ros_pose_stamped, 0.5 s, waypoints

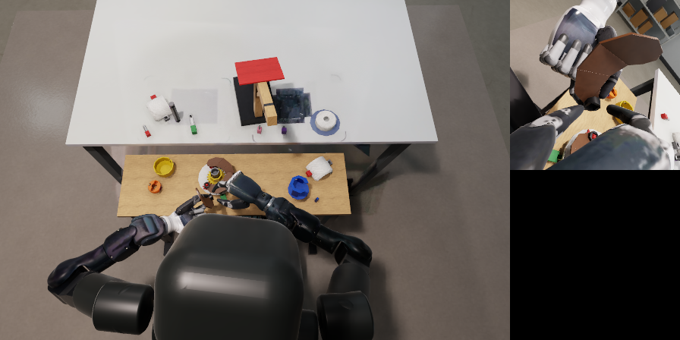R 323 92 88, -9 86 -49, 65 43 63, 24, tips -1 90 168, 6 137 173, -6 102 117, -26 105 118, -44 107 116. L 323 114 73, 67 -73 13, -2 -19 -98, 20, tips -6 85 180, -5 129 184, 9 98 122, 27 101 123, 45 104 119. Camera 12 -37 1085, 37 1 -93, 4 -100 0
right_pose: {position: {x: 0.3230, y: 0.0916, z: 0.0875}, orientation: {x: -0.279, y: -0.818, z: -0.457, w: 0.209}}
right_gripper: {position: 0.0238}
right_thumb: {thumb_x: -0.0011, thumb_y: 0.0903, thumb_z: 0.1680}
right_index: {index_x: 0.0059, index_y: 0.1373, index_z: 0.1730}
right_middle: {middle_x: -0.0064, middle_y: 0.1024, middle_z: 0.1175}
right_ring: {ring_x: -0.0260, ring_y: 0.1049, ring_z: 0.1177}
right_little: {little_x: -0.0441, little_y: 0.1073, little_z: 0.1161}
left_pose: {position: {x: 0.3230, y: 0.1145, z: 0.0726}, orientation: {x: -0.284, y: 0.596, z: -0.718, w: 0.223}}
left_gripper: {position: 0.0197}
left_thumb: {thumb_x: -0.0061, thumb_y: 0.0854, thumb_z: 0.1801}
left_index: {index_x: -0.0046, index_y: 0.1293, index_z: 0.1841}
left_middle: {middle_x: 0.0094, middle_y: 0.0982, middle_z: 0.1217}
left_ring: {ring_x: 0.0266, ring_y: 0.1011, ring_z: 0.1235}
left_little: {little_x: 0.0446, little_y: 0.1042, little_z: 0.1194}

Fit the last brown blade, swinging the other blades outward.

right_pose: {position: {x: 0.3254, y: 0.0813, z: 0.0890}, orientation: {x: -0.282, y: -0.821, z: -0.452, w: 0.206}}
right_gripper: {position: 0.0302}
right_thumb: {thumb_x: -0.0011, thumb_y: 0.0905, thumb_z: 0.1680}
right_index: {index_x: 0.0059, index_y: 0.1371, index_z: 0.1729}
right_ring: {ring_x: -0.0260, ring_y: 0.1049, ring_z: 0.1176}
left_pose: {position: {x: 0.3294, y: 0.1192, z: 0.0747}, orientation: {x: -0.266, y: 0.593, z: -0.719, w: 0.247}}
left_gripper: {position: 0.0000}
left_index: {index_x: -0.0046, index_y: 0.1300, index_z: 0.1844}
